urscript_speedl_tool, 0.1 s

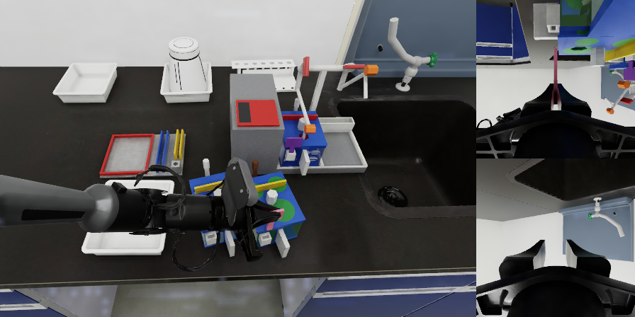R 436 309 183, 56 43 71, -79 1 61, 26. L 73 451 258, 90 38 23, -24 0 97, 4. Camera 604, 2 75 66, 100 -3 0

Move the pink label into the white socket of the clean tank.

speedl(in_tool([0.000, 0.000, 0.000, 0.00, 0.00, 0.00]), a=5) # right
rq_move(179) # right
speedl(in_tool([0.017, -0.002, -0.071, 0.00, 0.00, 0.00]), a=5) # left
rq_move(255) # left
